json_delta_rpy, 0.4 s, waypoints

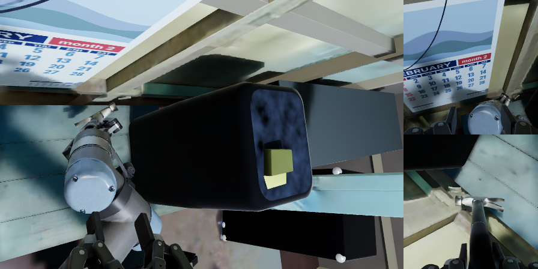R 538 -83 304, 42 -36 -83, -50 68 -54, 32. L 374 52 708, 73 -13 -67, -18 -98 -1, 54. Camera 429 209 1044, 10 -64 -76, -7 -76 64

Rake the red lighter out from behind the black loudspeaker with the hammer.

{"right": {"position": {"x": 14.2, "y": 7.2, "z": -22.6}, "rotation": {"roll": -4.4, "pitch": -3.1, "yaw": -11.1}, "grip": 0.00}, "left": {"position": {"x": 0.1, "y": 0.1, "z": -0.1}}}
